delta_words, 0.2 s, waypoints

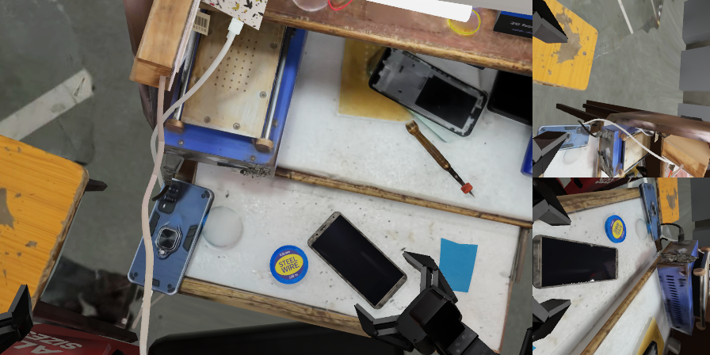R 166 977 23, -56 59 58, 69 -5 72, 95. L -324 766 25, 13 60 79, 99 -2 -15, 107. Camera 995, 0 98 18, 100 0 0

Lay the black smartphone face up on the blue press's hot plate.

R left 1 down 4 tipaway 0 close 40
